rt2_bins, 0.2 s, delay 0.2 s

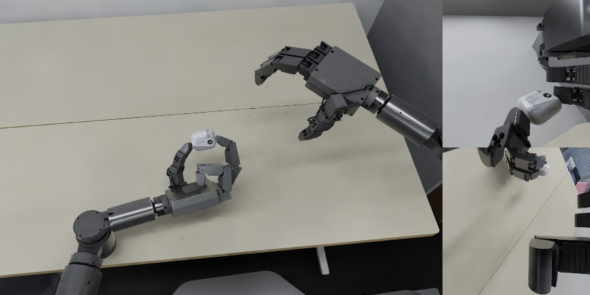R 481 -158 254, 0 42 -91, -96 -24 -11, 121, tips -61 -30 152, -103 -170 146, -76 -186 143, -6 -90 64. L 467 36 163, 91 4 41, -7 -96 27, 43, tips -57 84 127, -68 144 127, -38 151 126, -11 105 32. Camera 58 47 887, 48 -6 -88, -12 -99 0

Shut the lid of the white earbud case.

0 132 120 125 128 128 128 0 128 128 128 128 128 128 128 128 128 128 128 128 127 130 126 126 138 129 171 128 128 128 128 128 128 128 128 128 128 128 128
